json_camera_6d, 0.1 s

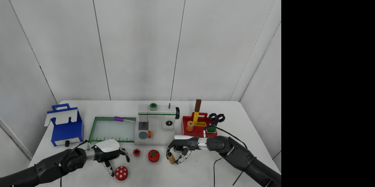R 144 305 793, -62 75 -23, -68 -36 64, 25, tips -59 130 173, -54 178 166, -41 122 106, -59 127 97, -85 124 93. L -93 335 793, 36 87 34, 72 -49 49, 78, tips -4 103 189, -5 202 180, 5 124 115, 24 130 113, 45 130 116. Camera 828, -1 -74 -67
{"right": {"position": [0.144, 0.305, 0.793], "rotation": [-0.400, -0.550, -0.733, -0.678, -0.360, 0.640], "gripper": 0.025, "thumb": [-0.059, 0.130, 0.173], "index": [-0.054, 0.178, 0.166], "middle": [-0.041, 0.122, 0.106], "ring": [-0.059, 0.127, 0.097], "little": [-0.085, 0.124, 0.093]}, "left": {"position": [-0.093, 0.335, 0.793], "rotation": [-0.594, -0.061, 0.802, 0.718, -0.491, 0.494], "gripper": 0.078, "thumb": [-0.004, 0.103, 0.189], "index": [-0.005, 0.202, 0.180], "middle": [0.005, 0.124, 0.115], "ring": [0.024, 0.130, 0.113], "little": [0.045, 0.130, 0.116]}}

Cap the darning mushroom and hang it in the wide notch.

{"right": {"position": [0.144, 0.305, 0.793], "rotation": [-0.399, -0.549, -0.734, -0.678, -0.362, 0.639], "gripper": 0.000, "thumb": [-0.059, 0.130, 0.173], "index": [-0.054, 0.177, 0.166], "middle": [-0.041, 0.122, 0.106], "ring": [-0.058, 0.127, 0.097], "little": [-0.085, 0.124, 0.093]}, "left": {"position": [-0.101, 0.338, 0.796], "rotation": [-0.611, -0.045, 0.791, 0.704, -0.488, 0.516], "gripper": 0.085, "thumb": [-0.004, 0.103, 0.189], "index": [-0.005, 0.201, 0.181], "middle": [0.005, 0.124, 0.115], "ring": [0.024, 0.130, 0.113], "little": [0.045, 0.130, 0.116]}}
